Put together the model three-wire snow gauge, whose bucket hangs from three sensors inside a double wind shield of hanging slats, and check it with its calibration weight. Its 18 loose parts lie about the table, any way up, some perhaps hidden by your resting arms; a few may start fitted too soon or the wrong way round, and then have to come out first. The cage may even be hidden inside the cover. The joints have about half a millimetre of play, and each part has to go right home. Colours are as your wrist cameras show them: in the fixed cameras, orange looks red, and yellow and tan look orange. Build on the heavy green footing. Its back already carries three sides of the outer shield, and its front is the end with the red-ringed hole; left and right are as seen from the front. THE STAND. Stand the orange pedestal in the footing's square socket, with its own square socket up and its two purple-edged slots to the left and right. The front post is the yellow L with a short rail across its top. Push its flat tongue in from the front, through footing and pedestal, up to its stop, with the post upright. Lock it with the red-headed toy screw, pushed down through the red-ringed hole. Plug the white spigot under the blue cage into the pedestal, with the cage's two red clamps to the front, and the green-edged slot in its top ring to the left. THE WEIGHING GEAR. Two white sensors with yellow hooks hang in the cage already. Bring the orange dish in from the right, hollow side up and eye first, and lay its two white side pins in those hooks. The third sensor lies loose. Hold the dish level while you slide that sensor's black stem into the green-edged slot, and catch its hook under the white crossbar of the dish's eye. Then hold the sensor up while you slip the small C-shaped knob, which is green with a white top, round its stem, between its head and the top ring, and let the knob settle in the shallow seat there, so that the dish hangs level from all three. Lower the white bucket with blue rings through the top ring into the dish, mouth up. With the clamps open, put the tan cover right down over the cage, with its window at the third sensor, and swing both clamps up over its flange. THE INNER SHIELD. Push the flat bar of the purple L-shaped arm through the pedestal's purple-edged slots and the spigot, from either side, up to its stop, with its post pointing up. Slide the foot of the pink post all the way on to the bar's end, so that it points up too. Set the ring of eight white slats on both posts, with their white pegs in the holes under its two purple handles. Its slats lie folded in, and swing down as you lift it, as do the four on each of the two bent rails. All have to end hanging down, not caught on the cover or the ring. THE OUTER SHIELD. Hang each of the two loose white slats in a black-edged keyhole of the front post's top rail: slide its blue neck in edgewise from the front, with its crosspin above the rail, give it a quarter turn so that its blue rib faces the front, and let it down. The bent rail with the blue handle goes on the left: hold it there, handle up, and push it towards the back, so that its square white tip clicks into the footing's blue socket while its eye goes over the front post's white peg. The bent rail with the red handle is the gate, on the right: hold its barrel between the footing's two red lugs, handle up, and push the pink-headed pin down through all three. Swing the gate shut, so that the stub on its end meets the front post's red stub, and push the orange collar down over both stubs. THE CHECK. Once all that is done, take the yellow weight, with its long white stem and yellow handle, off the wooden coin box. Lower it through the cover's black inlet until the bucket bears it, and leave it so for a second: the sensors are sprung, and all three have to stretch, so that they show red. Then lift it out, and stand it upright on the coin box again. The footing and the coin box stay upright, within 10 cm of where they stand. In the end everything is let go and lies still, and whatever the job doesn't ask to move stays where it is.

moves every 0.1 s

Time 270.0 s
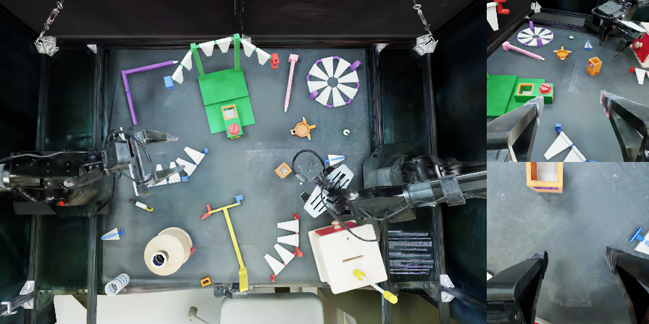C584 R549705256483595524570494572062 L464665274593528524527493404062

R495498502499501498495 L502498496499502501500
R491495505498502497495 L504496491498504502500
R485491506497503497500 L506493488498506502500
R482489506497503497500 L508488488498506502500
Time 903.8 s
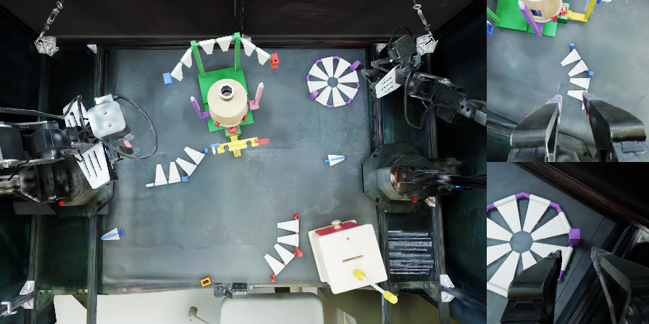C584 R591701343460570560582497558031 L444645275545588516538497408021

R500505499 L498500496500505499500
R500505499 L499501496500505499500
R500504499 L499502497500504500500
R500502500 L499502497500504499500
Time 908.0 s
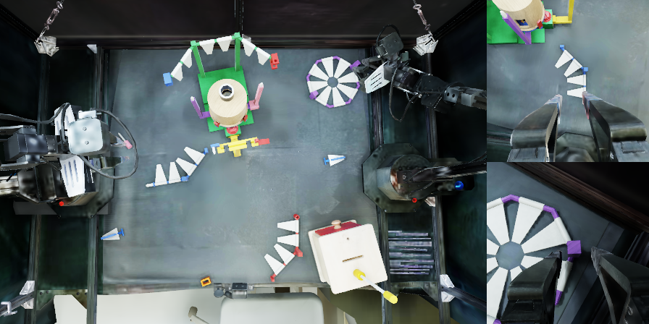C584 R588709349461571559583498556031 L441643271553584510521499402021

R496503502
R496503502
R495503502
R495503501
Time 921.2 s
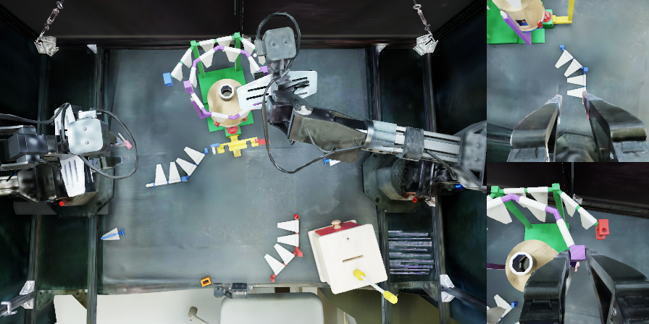C584 R509649317484571569598501521014 L441643271553584510521499402021

R501514499
R501513499500499497490
R501512499500499497490
R500512498
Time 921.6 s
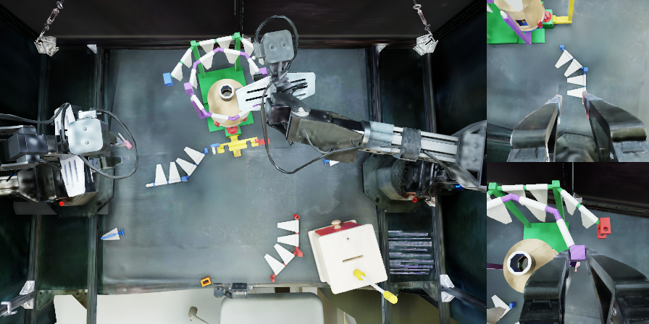C584 R509651317484570569598501521014 L441643271553584510521499402021

R501512499
R501512499
R501512499
R501512499499500497490
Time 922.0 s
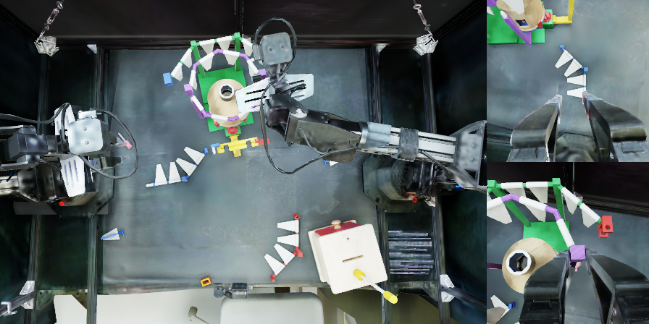C584 R508652317485570569598500521014 L441643271553584510521499402021

R501512499499500497490
R502512498
R501512498
R501512498
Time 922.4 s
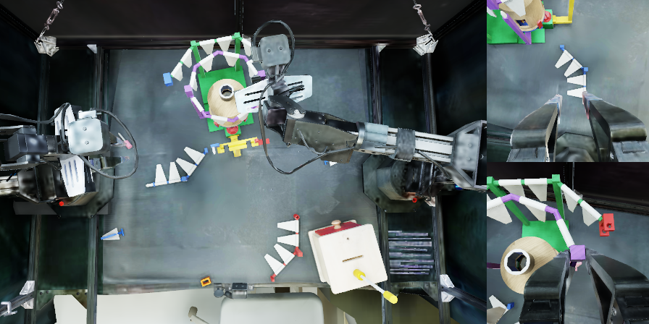C584 R508654317485571569598500521014 L441643271553584510521499402021

R502511499
R502510499
R502508499
R502508499
R502507499
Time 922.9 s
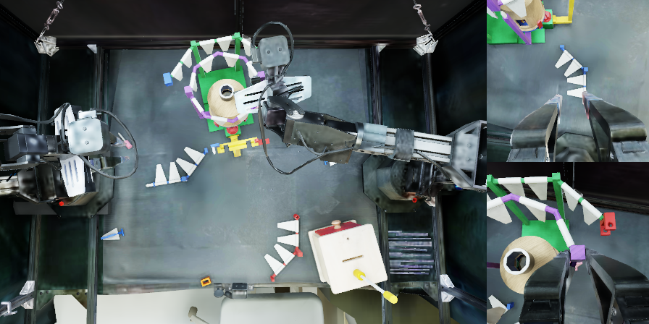C584 R508655317485571569598500521014 L441643271553584510521499402021

R502507499
R502506499
R501504499
R500502499
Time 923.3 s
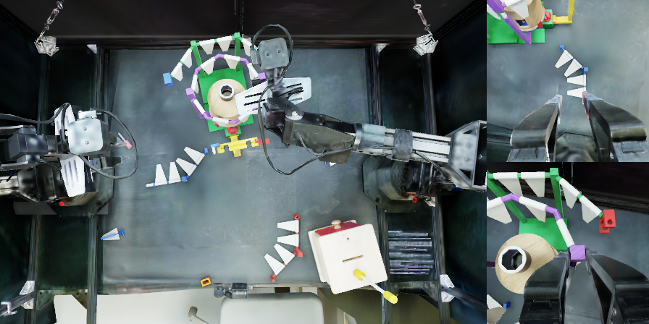C584 R509656317486571569598498521014 L441643271553584510521499402021

hold
hold
hold
hold
R500500500
R500502500
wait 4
R500500500
R500502501
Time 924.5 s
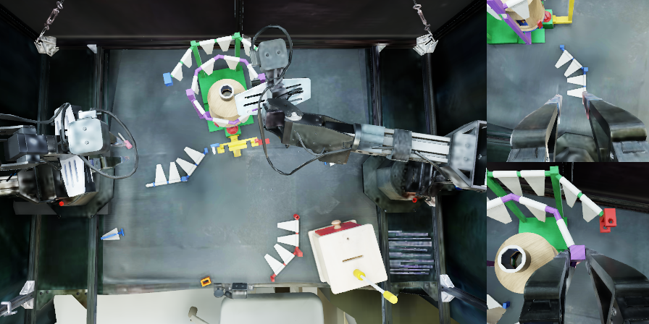C584 R509657316486571569598498522014 L441643271553584510521499402021

R501502501
hold
hold
hold
hold
hold
hold
R500500501
hold
hold
hold
hold
hold
hold
R500500501
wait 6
R500500501
hold
hold
hold
hold
hold
R501499502
hold
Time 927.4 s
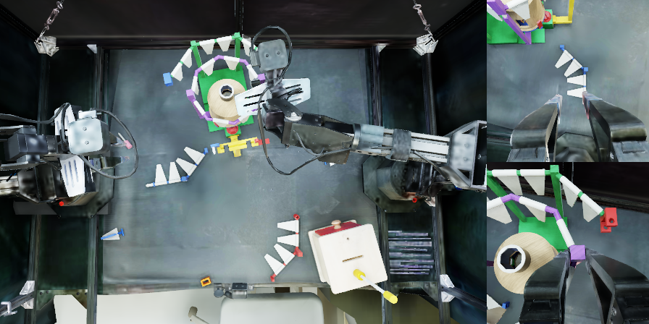C584 R509657317486571569598498522014 L441643271553584510521499402021

hold
hold
hold
hold
hold
hold
R500500500
R499500499
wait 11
R500499499
hold
hold
hold
hold
hold
R499500498
R499500498
hold
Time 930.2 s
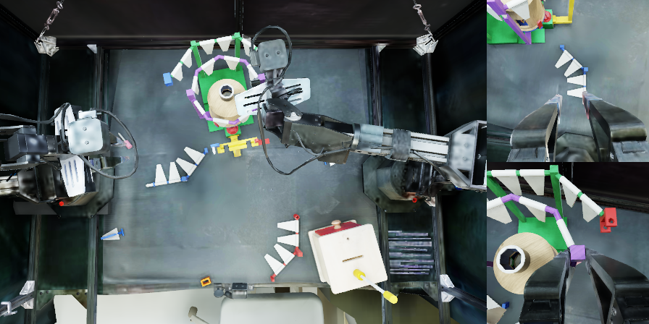C584 R509657317486571569598498522014 L441643271553584510521499402021

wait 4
R500501500
R500502500
R500502501
R500502501
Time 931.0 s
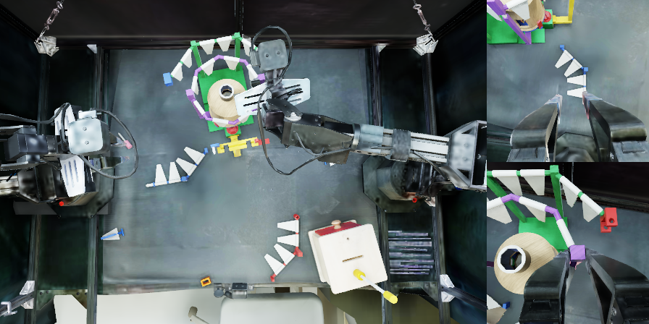C584 R508657317486571569598499522014 L441643271553584510521499402021

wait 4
R501502501
R501502501
hold
R501502500
R501502500
hold
R502501500
hold
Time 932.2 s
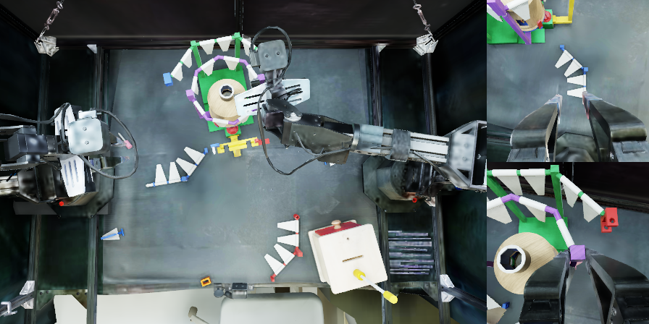C584 R509658317486571569598498522014 L441643271553584510521499402021

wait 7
R500501500
R500502500
hold
hold
hold
hold
hold
hold
R499497500
R500493501
R499494501
R499494501
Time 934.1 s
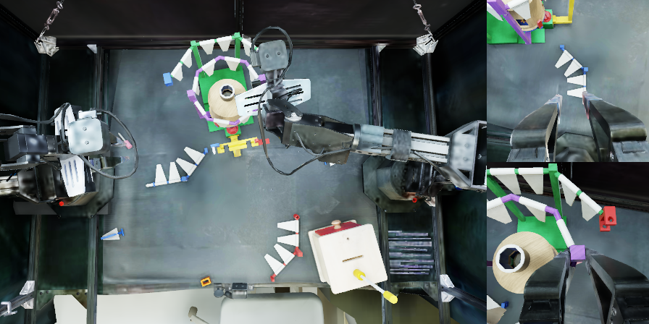C584 R509658316487572568598498521014 L441643271553584510521499402021

R499494501
R499494502
R498494502
R498494502
R499495502
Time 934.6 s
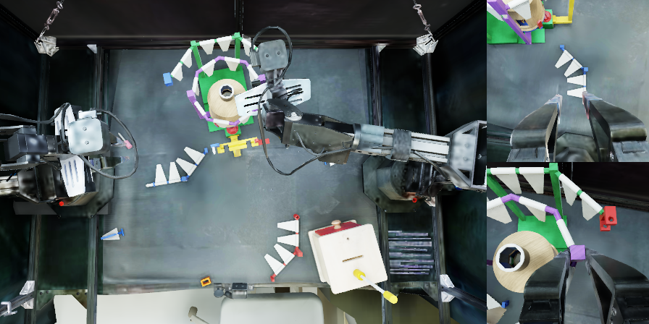C584 R509657316486572568598498522014 L441643271553584510521499402021

R499495502
R499496502
R500497502
R500498502
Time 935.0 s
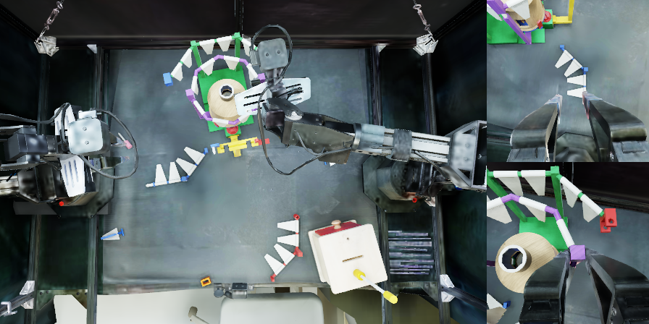C584 R508656316486572568598498522014 L441643271553584510521499402021

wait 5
R501502500
R500503500
R500503500
R501503500
R501503500
R501503500
R501503500
R501503500
R501503500
R501503500
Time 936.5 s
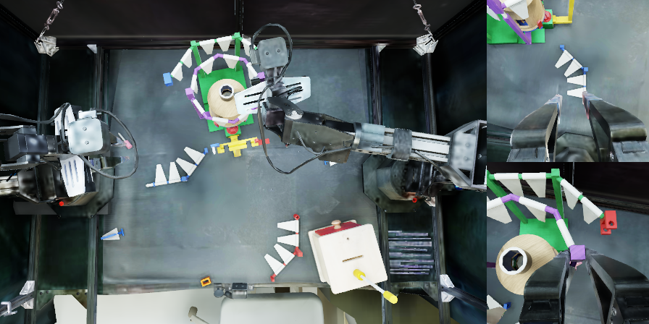C584 R508656317486571569598499522014 L441643271553584510521499402021

R501502500
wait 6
R500501499
R500502499
hold
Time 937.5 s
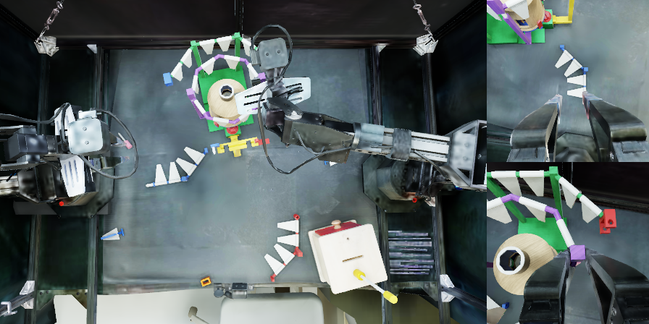C584 R509657317486571569598498521014 L441643271553584510521499402021

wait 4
R500501500
R499502500
hold
hold
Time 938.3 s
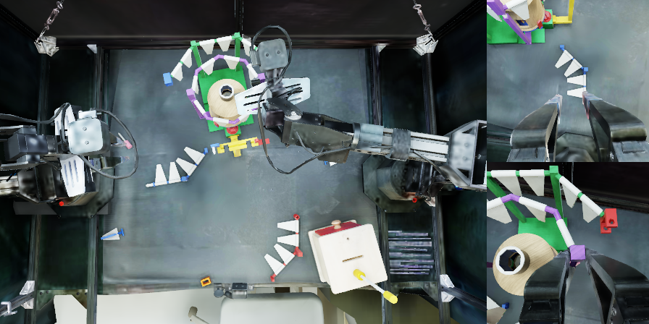C584 R509658317486571569598498522014 L441643271553584510521499402021

hold
hold
R500501500
R500502500
R500502500
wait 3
R500502500
R500503500
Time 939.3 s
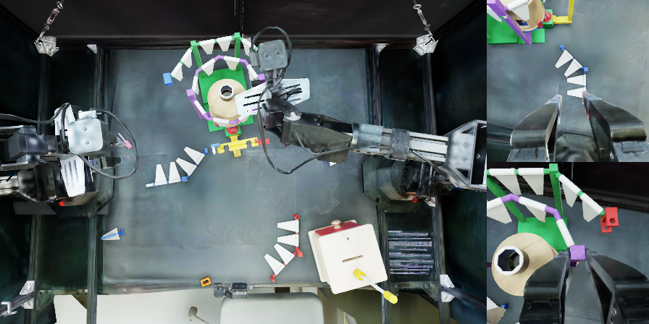C584 R509659317486571569598498522014 L441643271553584510521499402021

R500505499
R500504499
R500504499
R500503499
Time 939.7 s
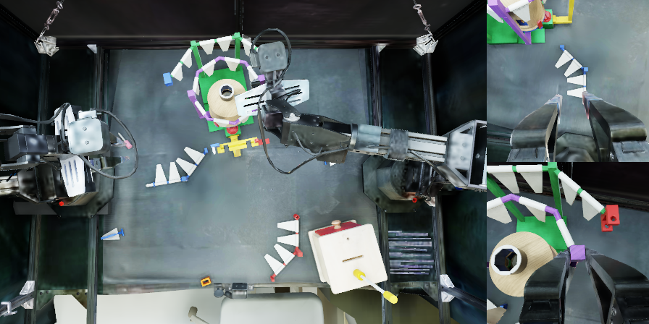C584 R509660317486571569598498521014 L441643271553584510521499402021

R500504498
R500505498500501500490
R500504498
R500503497
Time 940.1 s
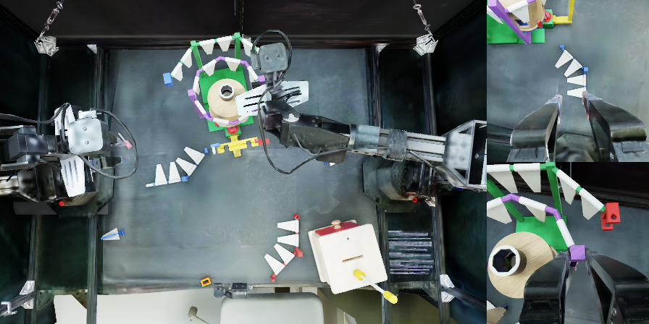C584 R509661317487571569598499520014 L441643271553584510521499402021

R500503498
R500503497
R500503497
R500503497
R500503497
R500503497
R500502497
R500502497
R500502497
R500502498
R500502498
R500501499
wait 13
R500500500500500500514
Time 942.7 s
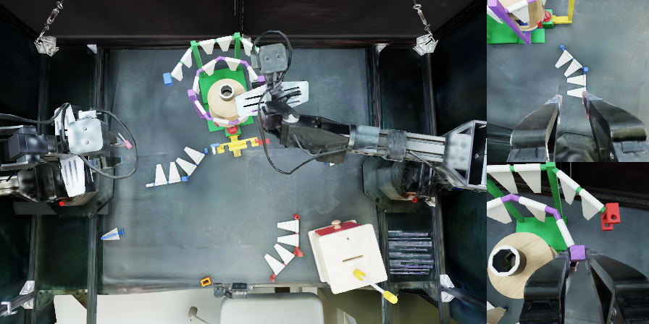C584 R509661317487571569598499520015 L441643271553584510521499402021

R500500500500500500513
R500500500500500500510
R500498501
R500498501
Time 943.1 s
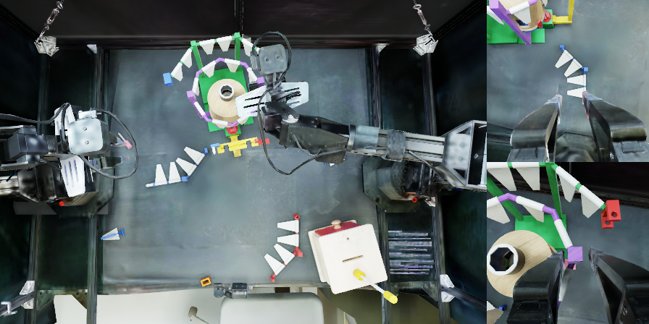C584 R509662317487571569598499520026 L441643271553584510521499402021

R500498501
R500498501
R500498501
R500498501
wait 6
R503489490500499499500
R507479479
R509481478498496496500
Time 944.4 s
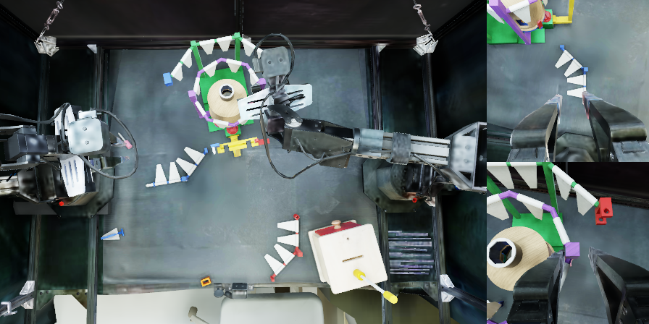C584 R511659314489572569598496521026 L441643271553584510521499402021

R511488483497493494500
R513495489496493492500
R512498492497495494500
R513503493497494493500
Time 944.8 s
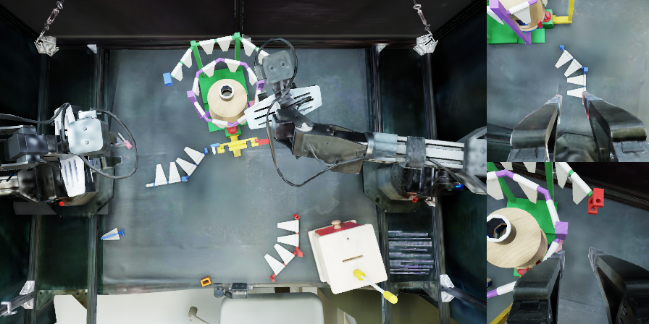C584 R515657310489575566595488529026 L441643271553584510521499402021

R514505493496493492500
R515507493495492491500
R512505495496495494500
R513506497497495494500
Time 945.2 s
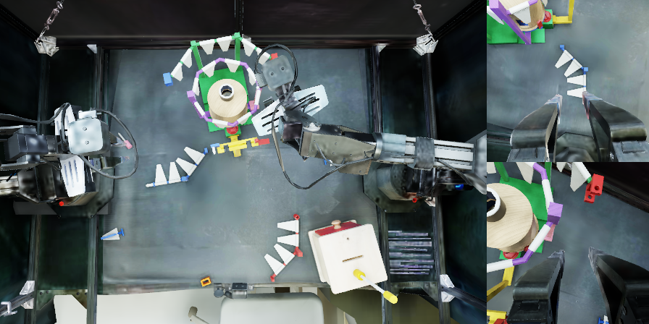C584 R519659307491578562590480539026 L441643271553584510521499402021

R515507496496494493500
R516508495495493492500
R513506497496495494500
R513507497496495494500
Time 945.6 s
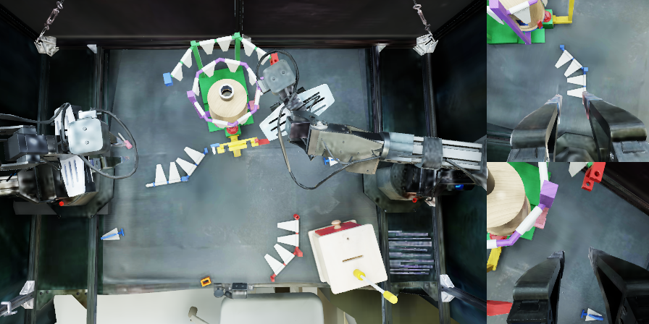C584 R523661305493581558584474548026 L441643271553584510521499402021

R514509496496494493500
R515510495496493493500
R514510496496494494500
R512510495496494494500
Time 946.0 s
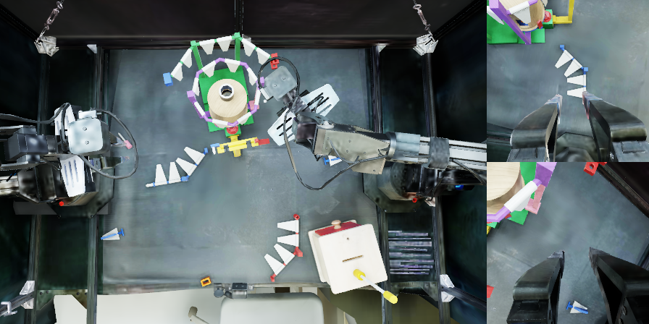C584 R527664303494584554577469556026 L441643271553584510521499402021

R512512496496494494500
R513513496495494494500
R514513495495494494500
R510509497497497496500
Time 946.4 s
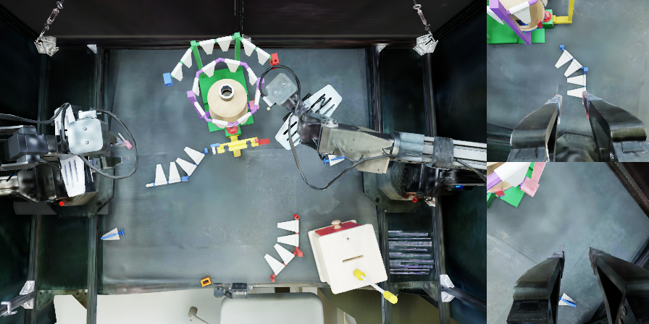C584 R531668301497587550569466564026 L441643271553584510521499402021

R509509496497497497500
R510510495496495496500
R512513494495494495500
R513513495495494495500
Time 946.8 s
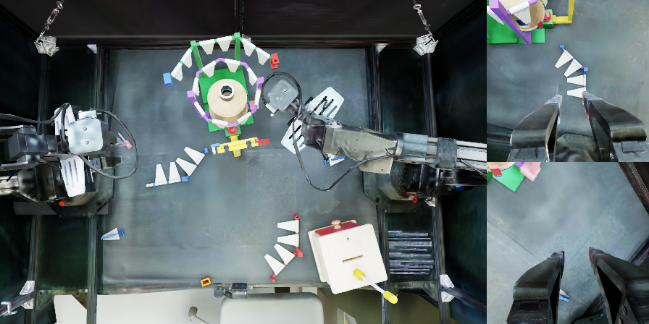C584 R535671299498588547562464570026 L441643271553584510521499402021

R510511496496496496500
R510511496496496496500
R512512495496495496500
R513513494495494496500
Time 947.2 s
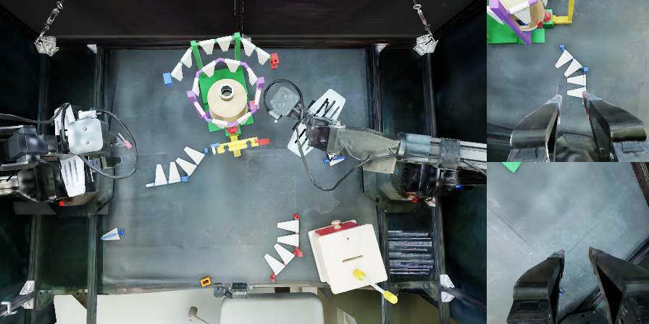C584 R537674298499590544555464575026 L441643271553584510521499402021

R513513493495494495500
R511512495496495496500
R511511495496495496500
R512511494495495496500
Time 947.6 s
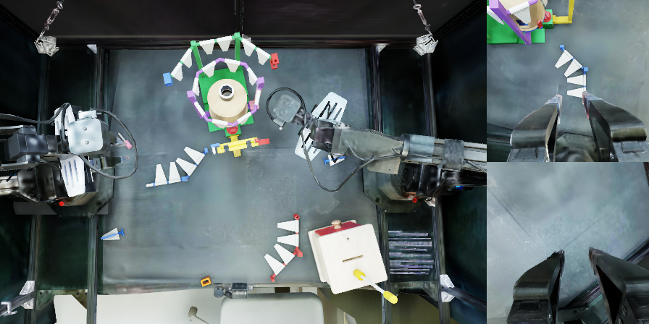C584 R542677295501592539546465582026 L441643271553584510521499402021

R513512494495495496500
R513513493495495496500
R511512493495495496500
R511512493495495496500
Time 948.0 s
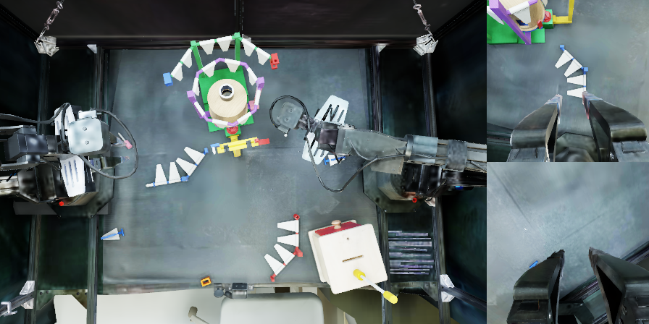C584 R546681293503594535537466587026 L441643271553584510521499402021

R513512493495495497500
R513513493495495497500
R513513493494495496500
R512513493494495496500
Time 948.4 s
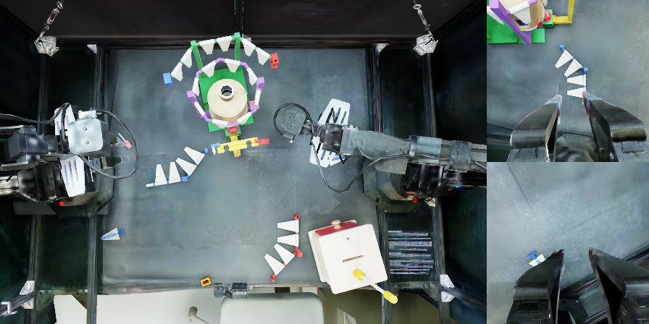C584 R550684290504595531528469591026 L441643271553584510521499402021

R513512492495495496500
R513512492495495497500
R513513491494494497500
R514513491494495497500
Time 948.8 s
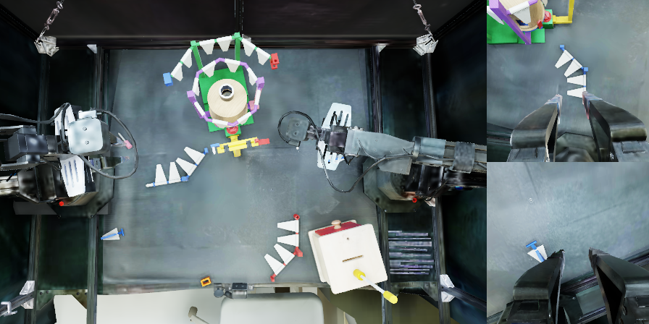C584 R553687288505596527520472594026 L441643271553584510521499402021

R514513492494495496500
R513512492495495496500
R513513491494495497500
R514513490494495497500
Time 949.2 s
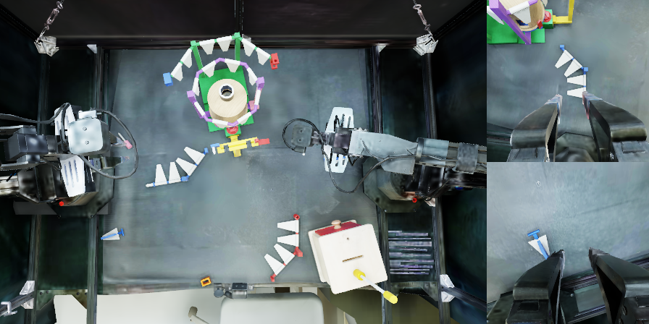C584 R558690285507597522509477597026 L441643271553584510521499402021

R514512491494495497500
R514513490494495497500
R513512490494495497500
R514513490494495497500
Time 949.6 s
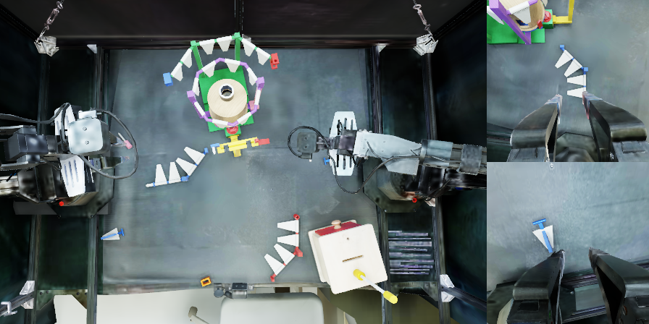C584 R563693282508598518500482598026 L441643271553584510521499402021

R514512490494496497500
R512511491494496498500
R511511492495496498500
R511510492495497498500
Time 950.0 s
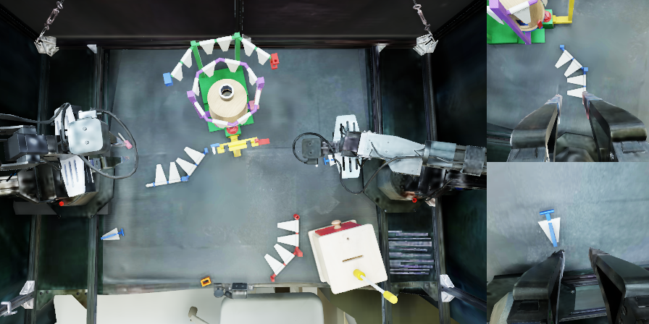C584 R566695280508599514494486599026 L441643271553584510521499402021

R509509493496499498500
R508508494496499498500
R508508494496499498500
R508508494496499498500
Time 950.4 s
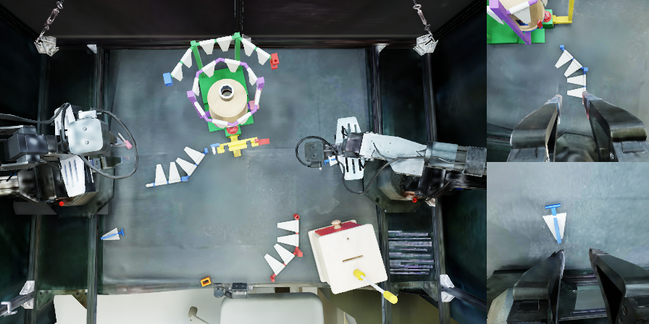C584 R569697278509599512489489599026 L441643271553584510521499402021

R507507494496498498500
R507507494497499498500
R507507494497499499500
R506507494497499499500
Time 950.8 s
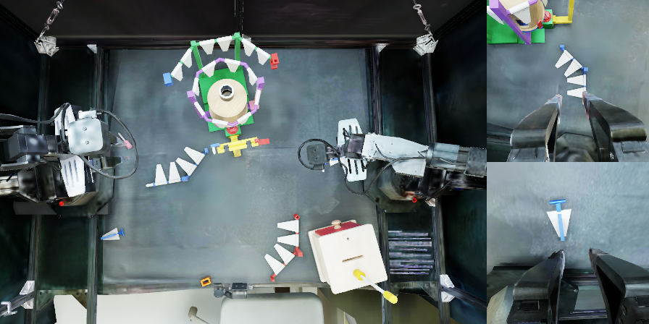C584 R570698277510599510486491599026 L441643271553584510521499402021

R505506495497499499500
R506506495496500498500
R506506495496500498500
R506507495497500498500
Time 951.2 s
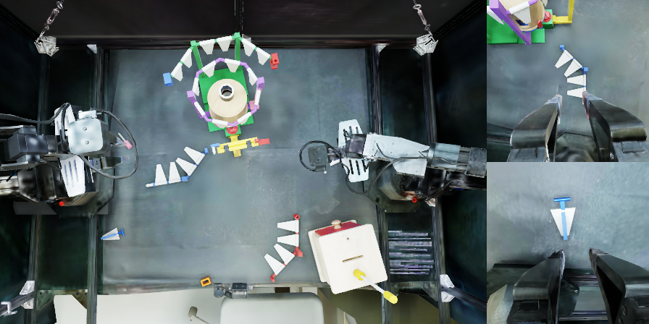C584 R571699277510599509484493598026 L441643271553584510521499402021

R506507494497500498500
R506506494497499498500
R506506494497499498500
R506506494497499498500
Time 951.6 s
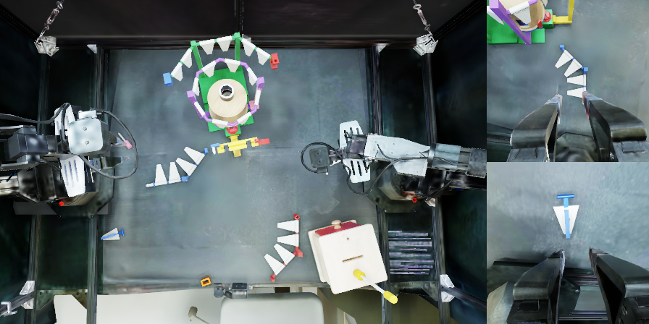C584 R573700276511599508482494598026 L441643271553584510521499402021

R506507494496499498500
R505506494497500499500
R504505496
R503504497
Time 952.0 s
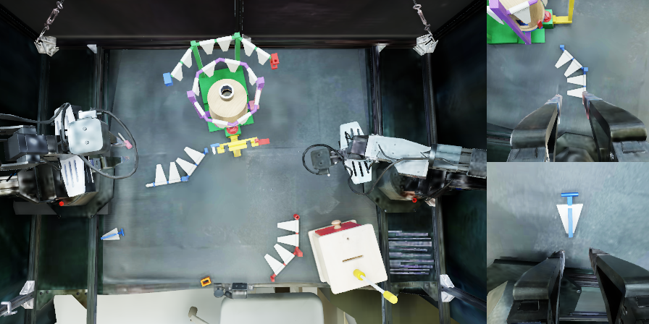C584 R573700275510599507480495598026 L441643271553584510521499402021

R503504497
R503504497
R503504497
R502503498
